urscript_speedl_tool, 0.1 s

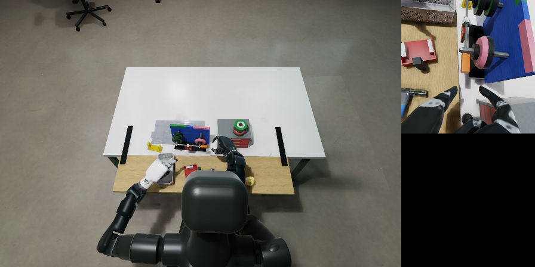R 50 1115 626, -55 80 24, 8 -24 97, 31, tips 8 89 174, 9 140 188, -5 90 119, -23 94 124, -42 95 121. L -166 1131 509, 48 64 60, 53 -76 39, 78, tips -15 91 166, -14 191 168, 1 110 113, 22 112 112, 38 116 113. Camera 1257, -1 85 53, 100 1 0

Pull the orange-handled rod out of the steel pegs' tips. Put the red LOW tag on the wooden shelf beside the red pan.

speedl(in_tool([-0.016, 0.004, -0.004, -0.01, -0.02, -0.02]), a=5) # right
rq_move(179) # right
set_thumb([0.000, 0.000, 0.000]) # right
set_index([0.000, 0.000, 0.000]) # right
set_middle([0.000, 0.000, 0.000]) # right
set_ring([0.000, 0.000, 0.000]) # right
set_little([0.000, 0.000, 0.000]) # right
speedl(in_tool([0.011, 0.019, 0.059, 0.12, 0.41, 0.59]), a=5) # left
rq_move(65) # left
set_thumb([0.001, 0.022, 0.001]) # left
set_index([0.001, -0.020, 0.008]) # left
set_middle([0.000, 0.000, 0.000]) # left
set_ring([0.000, 0.000, 0.000]) # left
set_little([0.000, 0.000, 0.000]) # left
